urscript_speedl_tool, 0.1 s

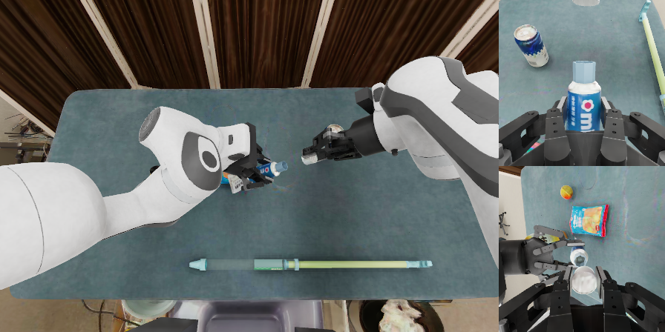R 142 581 265, -69 72 2, 72 69 0, 27. L 38 670 259, 66 75 2, 3 0 -100, 38. Camera 859, -1 93 38, 100 1 0

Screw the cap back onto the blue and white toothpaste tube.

speedl(in_tool([0.003, -0.006, 0.015, 0.02, -0.01, 0.00]), a=5) # right
rq_move(255) # right
speedl(in_tool([0.008, -0.001, -0.006, 0.00, 0.00, 0.00]), a=5) # left
rq_move(255) # left
